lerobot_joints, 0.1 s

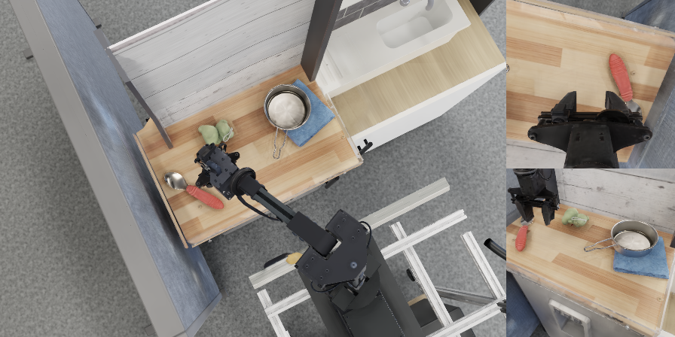R joints 23 14 18 5 56 8, 298 128 65, 1 1 -100, -18 98 1, 41. Camera 128 138 1053, 15 -7 -99, -46 -89 0
{"j1.pos": 22.8, "j2.pos": 14.1, "j3.pos": 17.9, "j4.pos": 4.9, "j5.pos": 55.9, "j6.pos": 8.1, "grip.pos": 74}

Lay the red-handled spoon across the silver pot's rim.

{"j1.pos": 26.7, "j2.pos": 15.4, "j3.pos": 15.5, "j4.pos": 5.0, "j5.pos": 57.0, "j6.pos": 5.0, "grip.pos": 76}
